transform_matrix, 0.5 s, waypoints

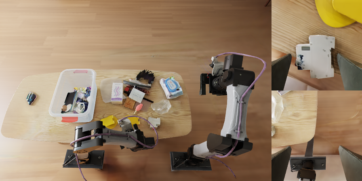R 278 -361 302, 45 -1 -89, -1 -100 0, 87. L 115 61 23, 57 31 -77, 47 -88 -1, 85. Camera -129 11 961, 53 1 -85, 2 -100 0
right matrix: 0.892 -0.007 0.453 0.278 -0.005 -1.000 -0.006 -0.361 0.453 0.003 -0.892 0.302; gripper: 0.087
left matrix: 0.680 0.467 0.565 0.115 0.353 -0.884 0.307 0.061 0.643 -0.009 -0.766 0.023; gripper: 0.085

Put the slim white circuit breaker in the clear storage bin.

right matrix: 0.891 -0.006 0.453 0.278 -0.004 -1.000 -0.005 -0.360 0.453 0.002 -0.891 0.302
left matrix: 0.681 0.465 0.565 0.115 0.348 -0.885 0.309 0.062 0.644 -0.013 -0.765 0.022; gripper: 0.043
